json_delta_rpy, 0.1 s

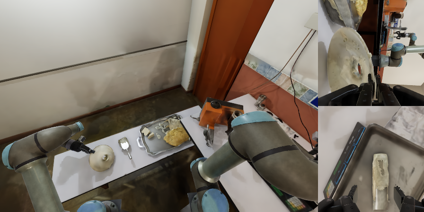R 155 -841 433, 0 0 -100, 73 -69 0, 64. L 411 465 153, -36 -93 -7, -2 -6 100, 6. Camera -48 -41 1173, 65 -3 -76, -7 -100 -2

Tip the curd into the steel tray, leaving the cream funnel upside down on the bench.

{"right": {"grip": 0.72}, "left": {"position": {"x": 2.0, "y": 4.5, "z": -2.7}, "rotation": {"roll": 1.0, "pitch": -0.6, "yaw": 0.0}, "grip": 0.24}}
